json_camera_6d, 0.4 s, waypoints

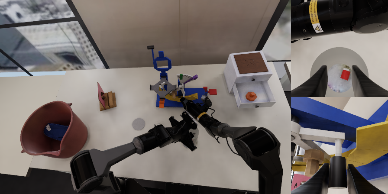R 207 22 886, -44 -53 72, 56 47 69, 19. L 201 155 736, 67 9 74, 49 70 -52, 32. Camera 892, -18 -51 -84
{"right": {"position": [0.207, 0.022, 0.886], "rotation": [0.700, -0.708, -0.088, 0.559, 0.467, 0.685], "gripper": 0.019}, "left": {"position": [0.201, 0.155, 0.736], "rotation": [0.563, -0.709, -0.424, 0.487, 0.700, -0.523], "gripper": 0.032}}

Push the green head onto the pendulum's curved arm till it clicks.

{"right": {"position": [0.207, 0.021, 0.886], "rotation": [0.701, -0.708, -0.088, 0.559, 0.468, 0.685], "gripper": 0.000}, "left": {"position": [0.159, 0.131, 0.720], "rotation": [0.450, -0.781, -0.433, 0.553, 0.624, -0.551], "gripper": 0.032}}
